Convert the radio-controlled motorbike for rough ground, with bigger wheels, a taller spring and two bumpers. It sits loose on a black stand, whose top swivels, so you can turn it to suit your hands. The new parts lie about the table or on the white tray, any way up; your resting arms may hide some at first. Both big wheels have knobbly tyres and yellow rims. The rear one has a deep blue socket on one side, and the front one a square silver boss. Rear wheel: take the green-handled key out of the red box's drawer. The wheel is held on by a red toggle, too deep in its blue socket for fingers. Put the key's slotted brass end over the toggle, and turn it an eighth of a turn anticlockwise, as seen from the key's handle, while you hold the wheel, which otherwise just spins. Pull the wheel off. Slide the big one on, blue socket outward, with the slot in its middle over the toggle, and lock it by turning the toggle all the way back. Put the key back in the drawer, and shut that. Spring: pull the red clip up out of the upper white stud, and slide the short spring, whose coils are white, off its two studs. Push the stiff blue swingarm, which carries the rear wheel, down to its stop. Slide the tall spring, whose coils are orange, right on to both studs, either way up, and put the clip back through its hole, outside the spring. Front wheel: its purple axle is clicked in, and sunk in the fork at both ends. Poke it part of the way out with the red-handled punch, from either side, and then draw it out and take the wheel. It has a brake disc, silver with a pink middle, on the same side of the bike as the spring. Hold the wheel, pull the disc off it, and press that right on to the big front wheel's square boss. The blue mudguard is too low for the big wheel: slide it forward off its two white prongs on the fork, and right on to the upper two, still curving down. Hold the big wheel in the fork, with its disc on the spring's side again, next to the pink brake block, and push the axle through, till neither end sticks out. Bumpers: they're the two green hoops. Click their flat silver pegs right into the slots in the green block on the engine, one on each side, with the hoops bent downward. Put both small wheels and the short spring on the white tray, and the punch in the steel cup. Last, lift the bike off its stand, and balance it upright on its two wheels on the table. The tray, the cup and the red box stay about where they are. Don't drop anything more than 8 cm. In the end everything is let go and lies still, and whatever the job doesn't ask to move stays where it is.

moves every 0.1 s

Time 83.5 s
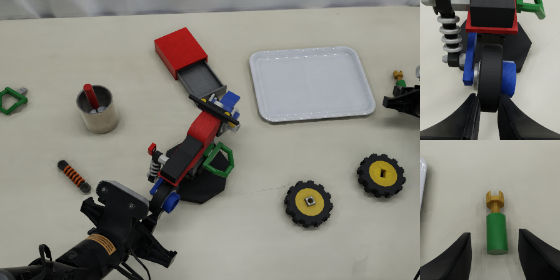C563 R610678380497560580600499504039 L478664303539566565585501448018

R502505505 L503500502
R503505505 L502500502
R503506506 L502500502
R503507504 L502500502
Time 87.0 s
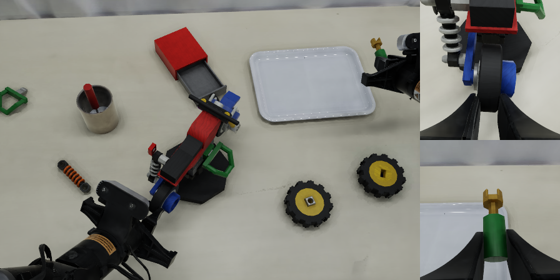C563 R585652378484552584598501518018 L478664303539566565585501448018

R473480491504495502490 L503499502
R473481489504495502490 L502500502
R470480486505495503490 L502500502
R463477484505493503490 L502499502
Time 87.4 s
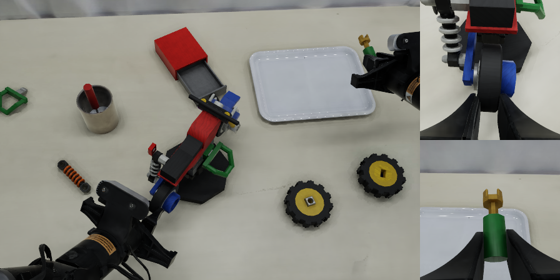C563 R576646375478548585597502524018 L478664303539566565585501448018

R472481488505494502490 L502499502
R472481487505494502490 L502500502
R470482483505494503490 L502500502
R465480479505493503490 L502499502
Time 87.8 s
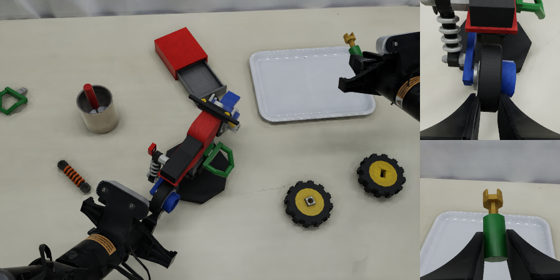C563 R567641370472544585595503530018 L478664303539566565585501448018

R473484484504494503490 L503499502
R473484483504493503490 L503500502
R470484480504493503490 L502500502
R466483475505492504490 L502500502
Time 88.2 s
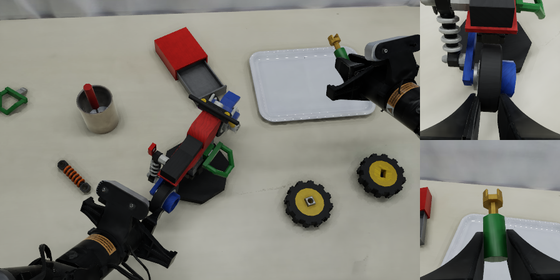C563 R558637364465541584593504537018 L478664303539566565585501448018

R473486481504494503490 L502499502
R474487480504494503490 L502499502
R473487477504493503490 L503500502
R468486472504491504490 L503500502
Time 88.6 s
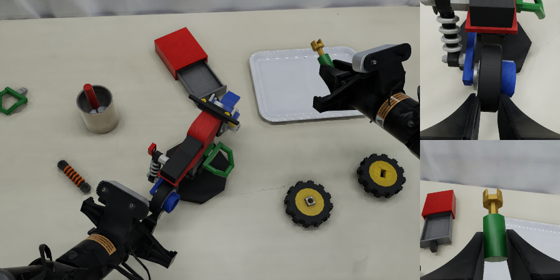C563 R549633357457537583590505544018 L478664303539566565585501448018

R476489479503493503490 L502499502
R476490477503493504490 L502499502
R474491473503493504490 L502500502
R469490467503491505490 L503500502
